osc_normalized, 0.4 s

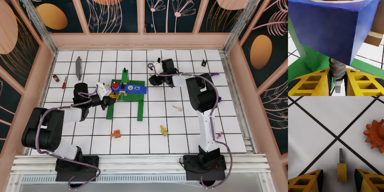R 507 -77 13, 51 49 -71, 69 -73 0, 39. L 317 128 128, 44 -86 -27, -89 -46 0, 15. Camera -167 -5 967, 49 -1 -87, -1 -100 1

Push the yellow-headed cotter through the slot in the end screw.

[-0.001, 0.005, 0.000, 0.005, 0.007, 0.007, 1.00, 0.000, 0.000, 0.000, 0.000, 0.000, 0.000, 1.00]
